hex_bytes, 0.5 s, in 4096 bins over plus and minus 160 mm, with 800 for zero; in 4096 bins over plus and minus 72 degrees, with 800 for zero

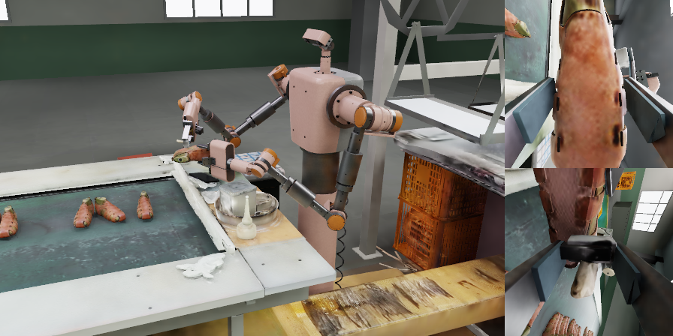R -258 550 1798, -7 42 -91, 2 -91 -42, 42. L -195 585 1754, -73 1 68, -2 -100 0, 60. Camera 827, 0 34 94, 100 0 0

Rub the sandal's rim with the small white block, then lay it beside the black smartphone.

7AF7F180C800800800FFF800800800800800800BFD
